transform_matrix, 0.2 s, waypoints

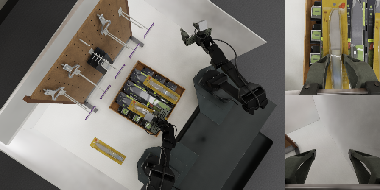R 288 -433 272, 75 -35 -56, -48 -87 -9, 69. L 165 69 127, 45 -1 -90, 11 -99 6, 28. Camera 251 54 1436, 3 -4 -100, -82 -57 0
right matrix: 0.458 -0.478 0.750 0.288 -0.337 -0.874 -0.351 -0.433 0.823 -0.092 -0.561 0.272; gripper: 0.069
left matrix: 0.889 0.111 0.445 0.165 0.127 -0.992 -0.005 0.069 0.441 0.061 -0.895 0.127; gripper: 0.028

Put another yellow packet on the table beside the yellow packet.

right matrix: 0.457 -0.477 0.751 0.288 -0.337 -0.874 -0.351 -0.433 0.823 -0.092 -0.560 0.272
left matrix: 0.868 0.107 0.486 0.185 0.134 -0.991 -0.022 0.087 0.479 0.084 -0.874 0.134; gripper: 0.000
